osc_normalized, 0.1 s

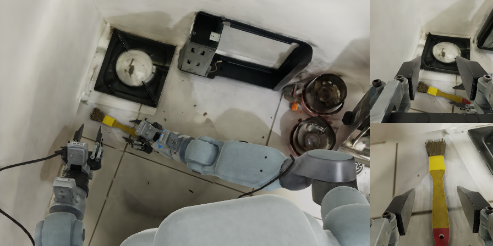R 380 172 38, 45 68 -58, 84 -55 0, 51. L 348 239 292, 84 -22 -50, -25 -97 0, 42. Camera 106 40 1459, 19 -3 -98, -15 -99 0

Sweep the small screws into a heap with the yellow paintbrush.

[-0.004, 0.001, -0.016, 0.000, 0.000, 0.000, 0.01, 0.000, 0.000, 0.000, 0.000, 0.000, 0.000, 0.16]
